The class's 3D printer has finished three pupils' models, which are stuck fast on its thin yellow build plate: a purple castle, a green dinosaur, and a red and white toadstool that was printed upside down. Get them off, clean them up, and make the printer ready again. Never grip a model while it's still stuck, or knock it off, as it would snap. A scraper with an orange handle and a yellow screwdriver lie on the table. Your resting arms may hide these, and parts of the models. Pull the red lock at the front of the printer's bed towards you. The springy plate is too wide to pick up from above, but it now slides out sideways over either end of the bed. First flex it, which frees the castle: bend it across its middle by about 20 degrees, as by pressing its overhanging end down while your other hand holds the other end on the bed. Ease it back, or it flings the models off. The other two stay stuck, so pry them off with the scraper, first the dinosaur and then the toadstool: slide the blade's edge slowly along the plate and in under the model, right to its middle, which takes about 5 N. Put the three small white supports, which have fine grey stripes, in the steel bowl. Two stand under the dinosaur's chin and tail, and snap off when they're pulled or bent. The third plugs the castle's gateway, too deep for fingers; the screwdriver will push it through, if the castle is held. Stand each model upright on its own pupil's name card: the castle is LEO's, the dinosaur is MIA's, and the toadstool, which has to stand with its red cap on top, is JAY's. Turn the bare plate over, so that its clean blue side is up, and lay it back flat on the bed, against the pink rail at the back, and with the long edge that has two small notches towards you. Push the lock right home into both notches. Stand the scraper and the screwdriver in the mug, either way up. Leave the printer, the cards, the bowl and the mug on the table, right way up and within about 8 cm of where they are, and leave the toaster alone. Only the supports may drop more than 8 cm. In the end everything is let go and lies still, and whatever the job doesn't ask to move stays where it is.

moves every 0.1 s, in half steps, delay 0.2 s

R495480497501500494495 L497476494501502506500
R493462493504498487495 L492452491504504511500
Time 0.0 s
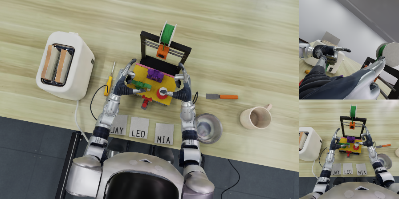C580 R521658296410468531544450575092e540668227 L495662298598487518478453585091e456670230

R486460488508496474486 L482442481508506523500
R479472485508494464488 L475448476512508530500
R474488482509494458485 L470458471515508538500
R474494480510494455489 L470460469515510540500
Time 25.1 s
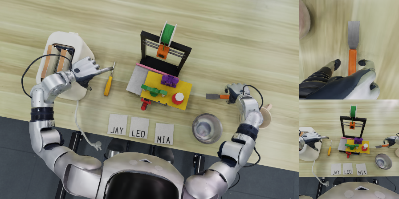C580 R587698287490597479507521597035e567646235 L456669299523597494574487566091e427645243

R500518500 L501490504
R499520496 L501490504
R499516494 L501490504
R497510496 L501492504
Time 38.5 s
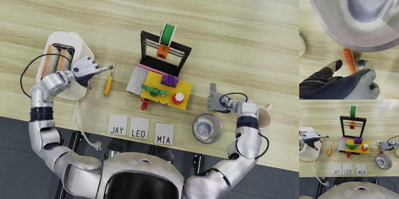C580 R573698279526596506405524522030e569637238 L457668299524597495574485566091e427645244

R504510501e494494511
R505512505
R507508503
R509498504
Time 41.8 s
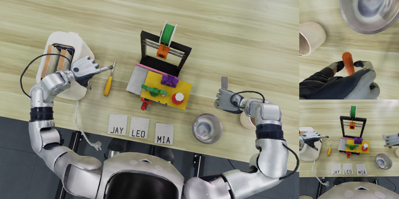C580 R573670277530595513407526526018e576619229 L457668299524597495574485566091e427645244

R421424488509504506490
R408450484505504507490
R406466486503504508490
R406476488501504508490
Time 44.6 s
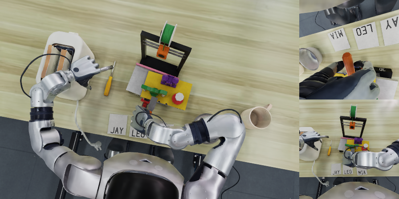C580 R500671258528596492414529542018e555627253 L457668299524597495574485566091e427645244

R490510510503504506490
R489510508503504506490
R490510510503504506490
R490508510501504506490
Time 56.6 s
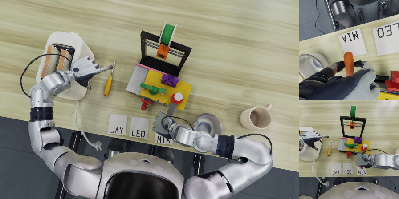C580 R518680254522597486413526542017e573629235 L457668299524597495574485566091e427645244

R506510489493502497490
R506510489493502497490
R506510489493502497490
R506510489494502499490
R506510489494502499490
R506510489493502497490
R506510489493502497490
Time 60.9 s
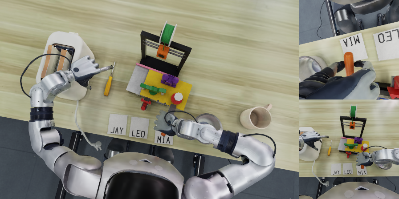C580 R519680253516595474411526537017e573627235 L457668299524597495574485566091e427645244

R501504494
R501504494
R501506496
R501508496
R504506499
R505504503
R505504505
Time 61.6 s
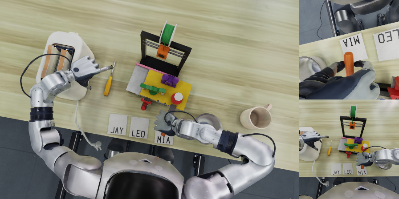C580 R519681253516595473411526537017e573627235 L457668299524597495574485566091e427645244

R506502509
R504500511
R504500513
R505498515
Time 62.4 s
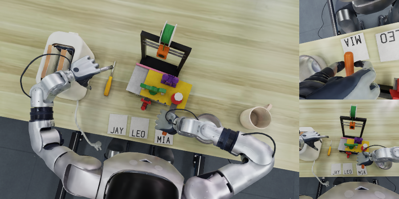C580 R520682254517594471410527534017e573627235 L457668299524597495574485566091e427645244

R507496525506504499490
R507496527506504499490
R504494524506504499490
R504494520
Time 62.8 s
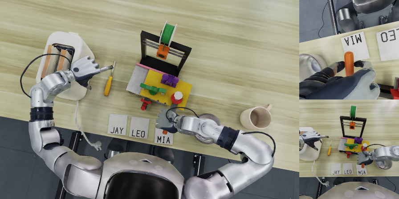C580 R521682255517594470410528535016e573627236 L457668299524597495574485566091e427645244

R500494512
R500494510
R498494511
R498494511
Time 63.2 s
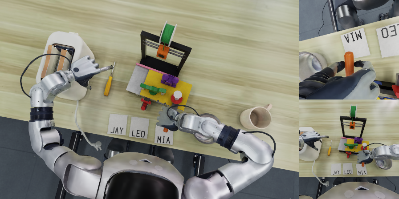C580 R521682256518594471411528536016e572627236 L457668299524597495574485566091e427645244

R498494511
R500494510
R500492510
R499494506
R499494506
R499494506
R499494506
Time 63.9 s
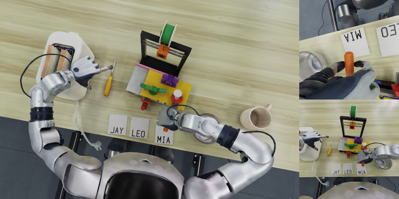C580 R521682257518594471411528536016e572627236 L457668299524597495574485566091e427645244

R499494506
R499494506
R499494506
R499494506
R499496504
R499496504
R499496504
R499496504
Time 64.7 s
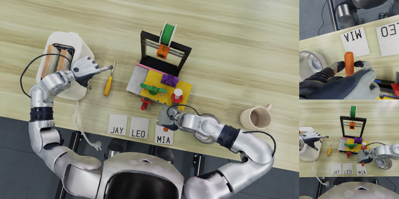C580 R521682257518594471411528536016e572627236 L457668299524597495574485566091e427645244

R499496504
R499496504
R499498504
hold
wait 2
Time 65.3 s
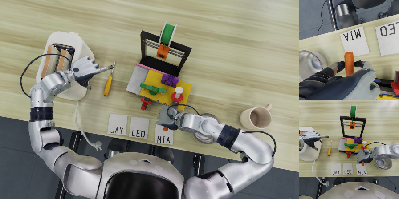C580 R521682257517594472411527537016e572627236 L457668299524597495574485566091e427645243

R498500500 L530500499501494506486
R497502496 L561498499501488514486
R497502494 L579496498502486520495
R497504492 L579496498502484522486
R498506490 L579496498502484522486
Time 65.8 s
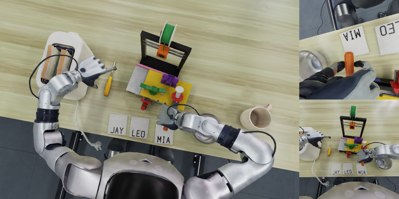C580 R521682258517595472411527537016e572627236 L465668299518598496571490569078e429648244

R498506490 L579496498502484522500
R498506488 L579498498502482522486
R498506488 L579500498502482524486
R499506486 L575500499502482524495
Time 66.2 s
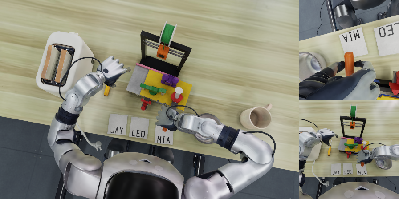C580 R520682257516595473411526537016e572627236 L480666299507600498566497575056e437653249

R499506486 L575502499502482524487
R499506484 L577502496502482524486
R499506486 L575502499502482524495
R499504484 L543504500501486518500
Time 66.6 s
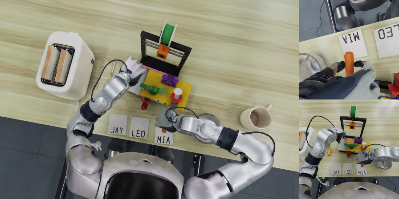C580 R520682255516595473411526537016e573627236 L495665298495600499559504581036e450655256

R499504482 L514506501502492512500
R495492474 L500504500503498506500
R492478467 L504498499
R497454470 L504498499
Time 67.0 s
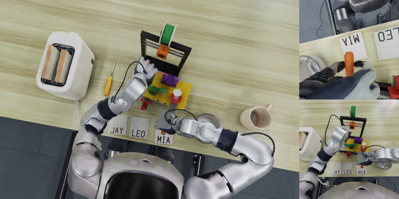C580 R519681253517595473411526537016e573627235 L499666298487599498553509584035e458655259

R500440478 L504498499
R503448485 L504498499e497492507
R508460486 L504498499e495490507
R515468491 L508496499
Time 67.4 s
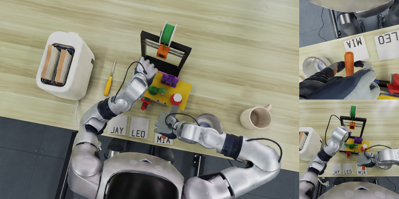C580 R519672250517595474412526538016e575623232 L499667299487599498553509584035e457654259

R517472495 L512496498
R513478496 L508494501
R512484498 L506494501
R512488498 L506494499
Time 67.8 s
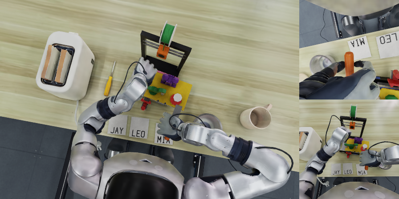C580 R521667250517595473411526537016e576619229 L499667298487599498553509584035e456654260

R512488498 L506494501
R512488498 L506494501
R510488500 L506494501
R508492501 L506494501
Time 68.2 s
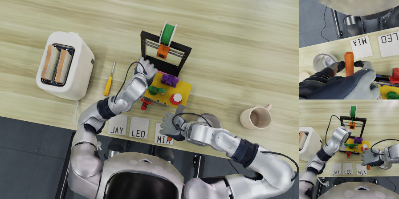C580 R523664250517595473411526537016e576617226 L499667298487599498553509584035e457654260

R506496499 L506494501
R504500499 L504496499e497492507
Le497492505
hold
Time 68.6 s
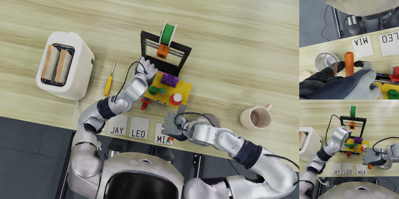C580 R524663250517595473411526537016e576616225 L500666299487599499554508584035e456653260

L504500497
hold
hold
hold
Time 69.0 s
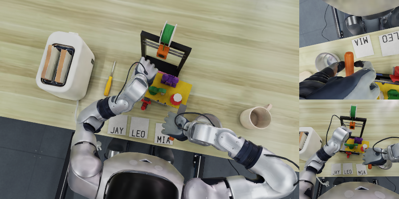C580 R524663250517595473411526537016e576616225 L500666298487599499553508584035e456653261

hold
R498502500e500502502
R494500503499502504490e500504502
R488494510500504510490e501508504
R482488522503508516490e501512504
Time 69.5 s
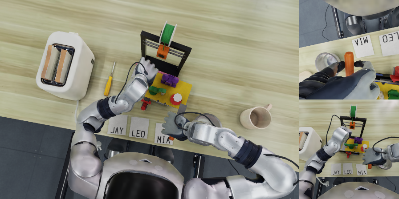C580 R524663250517595472411527536016e576616226 L500666298487599499554508584035e456653261

R475482531506512521490e501518506
R470476538507516527490e501522506
R468468546508520533490e499526508
R467458555507524537490e499530508
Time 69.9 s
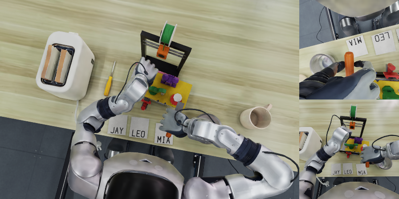C580 R520661254504596472411516542016e576619227 L500666298487599499554508584035e456653261

R468450561508528543490e499534506
R474442568509532549490e498538502
R485436572508538553490e500542498
R498428578506544556490e497546494
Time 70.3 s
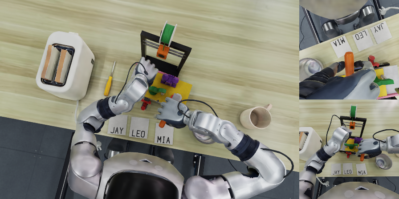C580 R515655262476594475417494556016e576626227 L500666298487599499554508584035e456653261

R515424583507548560490e496548491
R536420585507552562490e495550485
R560424585505558562490e494550479
R584428580503562564490e493548473
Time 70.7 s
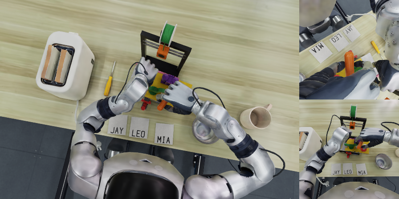C580 R516645276439578487443469576016e575635226 L500666298487599499554508584035e456653261

R609438574503566564490e492546467
R633450561501568563490e489546463
R653464548501572561490e488544457
R668478529498574559490e486540454
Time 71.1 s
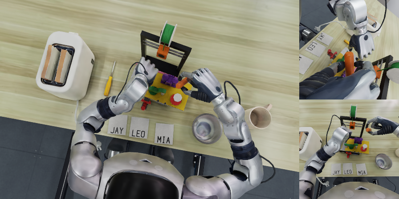C580 R533637288414548514492459591016e574644220 L500666298487599499554508584035e456653261

R678494508498574555490e485534452
R681506488499572549490e485530450
R679518468498570545490e483524450
R670526449497568539490e483520452
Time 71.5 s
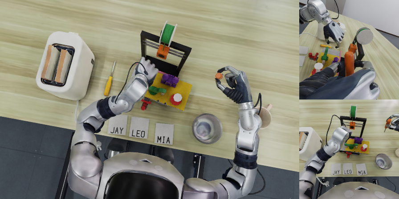C580 R559638292415522548540468586016e571651212 L500666298487599499554508584035e456653261

R655530435498564535490e483516452
R639528426497558529490e484510456
R618526424498552525490e485508460
R598522425497546519490e486504466
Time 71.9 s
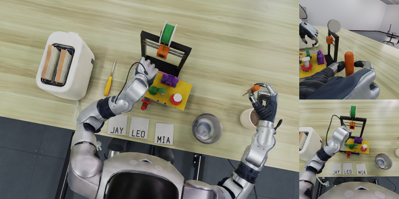C580 R591647281442504581581490558016e567655203 L500666298487599499554508584035e456653261

R575518434499536514490e489502472
R556510447499526508490e492500479
R533502468501516504490e496498487
R514496485500508500490e499498492
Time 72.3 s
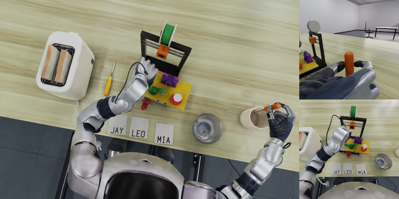C580 R606653269463499593593502537016e565657198 L500666298487599499554508584035e456653261

R503494495
R500492498
R498492498
R496492499
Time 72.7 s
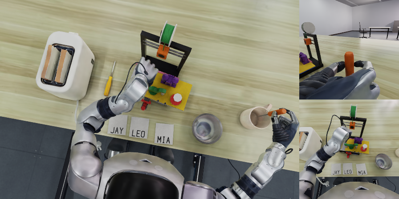C580 R608653267467498594594504533016e564657197 L500666298487599499554508584035e456653261

R496492501
R496492501
R496490501499498494490
R496490501499498494490
R496490501499498494490
R496490501499498494490
R496490501499498494490
R496492501
R498496500
hold
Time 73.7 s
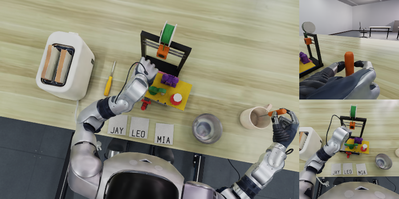C580 R608653267466499594594503534016e564657197 L500666298487599499554508584035e456653261

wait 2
R502522498 L519512480500488500500
R504540497 L532522464500480500500
R502550498 L535524457502476502500
R498538500 L517520471501480504500
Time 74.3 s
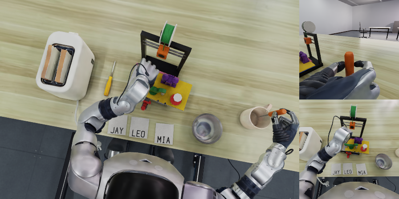C580 R608655266467499594594502533016e564657197 L504667295488599498550508586035e459654260

R498534500 L506526487501488504500
R498534500 L497532496500494502500
R496534501 L497534496
R496528503 L500528498
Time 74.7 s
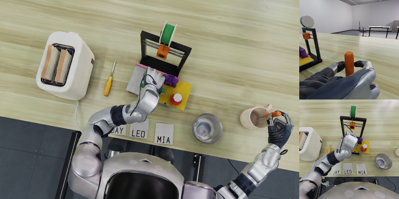C580 R609662266467500594594502533016e562659198 L506671292487599498543508590035e464657258

R497522505 L502522498
R497520505 L500520498
R494522503 L500520498
R494520503 L498522498
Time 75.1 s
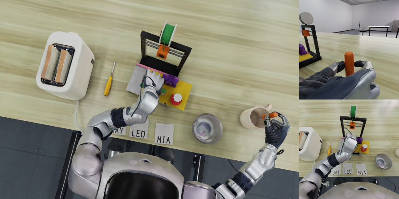C580 R609665265467500594594501533016e562660199 L506675291488599498543507590035e463659256

R493520505 L498522498
R493514505500496500519 L500516498
R493508505500496500519 L500510498
R495504505500498502512 L500506498
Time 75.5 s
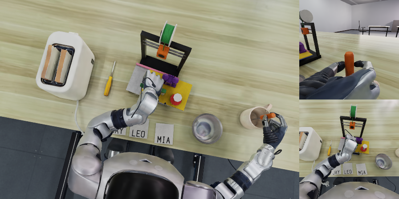C580 R609668265467500594594501533016e561661200 L506677292487599498543507590035e463659255

R495504505 L499506496
R495504505 L499506496
R495504505 L499506496
R495502505 L499504496
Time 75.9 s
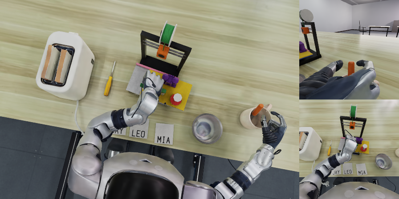C580 R609668265467500594594501533027e561661200 L506677292487599499543507590035e463660255

R495502505 L500504498
R495504505 L498504498
R495504505 L500504498498498502467
R495504505 L500504498498498502467
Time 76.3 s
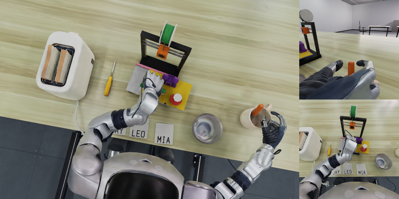C580 R609668265467500594594501533027e561661200 L506678291487599499543507590035e463660254

R495504505 L498504498498498502490
R495504505 L498504498498500502490
R495504505 L498504498500500502490
R495504505 L498504498
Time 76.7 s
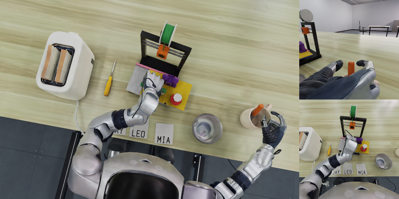C580 R609668265467500594594501533027e561661200 L506678291487599498542507590014e463660254

R496502503 L498504498
hold
L498504498
L498504498
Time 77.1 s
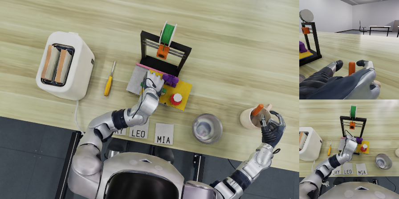C580 R608669266466499594594502534027e561661200 L506678291487599499542507590014e463660254

hold
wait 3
R504476489 L500478498
R508450478 L500452498
R513430471 L500430500
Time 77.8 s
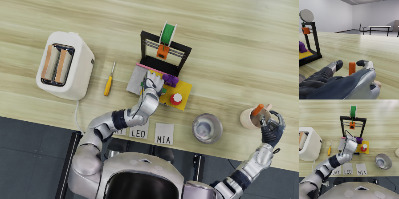C580 R608668266466500594594502534027e561660199 L506677291486599498542508590014e463659255

R513422471 L505418505
R509448482 L503446504
R504472491 L502472502
R505490495 L502488502
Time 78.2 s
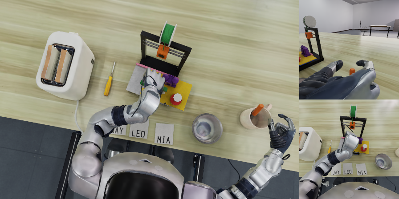C580 R610657261466500594594502534027e563658195 L506667291485599498542508590014e465656258

R505492495 L503488504
R505494495 L503488504
R505494495 L503488504
R505494495 L503488506
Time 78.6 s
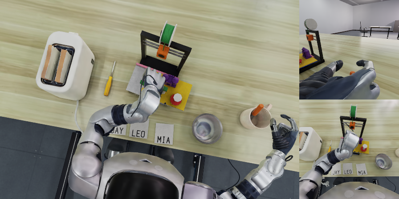C580 R610657261466499594594503534027e563657194 L506667290485599497542509590014e465655259

R505496495 L503488506
R504496497 L503490506
R504498497 L503488506
R504498497 L503488506
R504498497 L503488506
R504498497 L503488506
R504498497 L503488506
R504498497 L503492504
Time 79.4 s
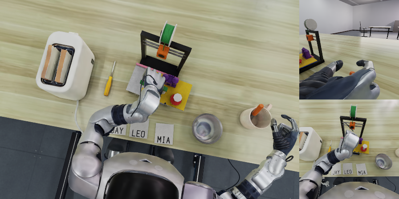C580 R610656261466499594594502534027e563657194 L506667291486599497542509590014e465655259

R504498497 L502494502
L502496502
hold
hold
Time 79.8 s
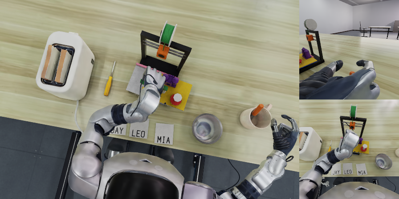C580 R610656261466499594594502534027e563657194 L506666291486599498542508590014e465655260

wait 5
R471492507502490502500
R444482514505480503500
R423476522507472505500
R440482519505480505500
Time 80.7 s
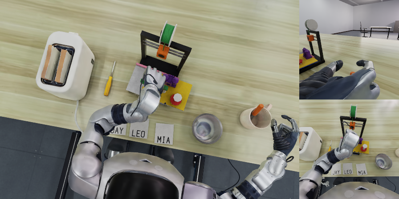C580 R608655261464499593593502536027e563657193 L506665291487599498542507590014e465655260

R438484519503480506500
R433484520503476506500
R421480522505472507500
R440486517505480505500
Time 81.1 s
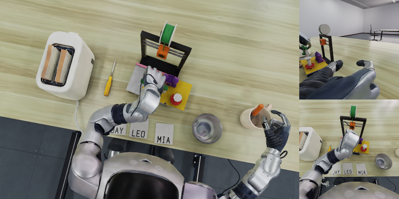C580 R596651265450495586587502550027e562657191 L506665291487599498542507590014e465655260

R438486517503480506500
R432486518503476508500
R420482520505472507500
R442486517503480506500
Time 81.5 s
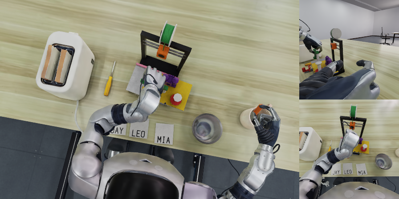C580 R585647268439491579579503561027e561657191 L506665291487599498542507590014e465655260

R438484517503480506500
R433482520503478508500
R419478523505472507500
R440484517505478505500
